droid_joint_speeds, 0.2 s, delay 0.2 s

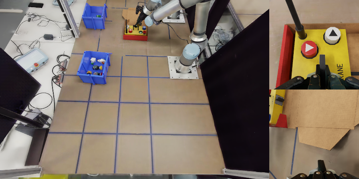R joints 9 -99 145 -90 -73 -91, 222 -432 66, 19 71 -67, 12 -70 -71, 0. L joints -130 -109 -118 -18 108 -34, 428 -57 98, 49 -1 -87, -4 -100 -1, 10. Camera 465 1133 1020, -3 -46 -89, -100 -1 3

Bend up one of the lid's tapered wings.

[0.00, 0.00, 0.00, 0.00, 0.00, 0.00, 1.00, 0.01, 0.01, -0.01, 0.01, 0.00, 0.01, 0.99]
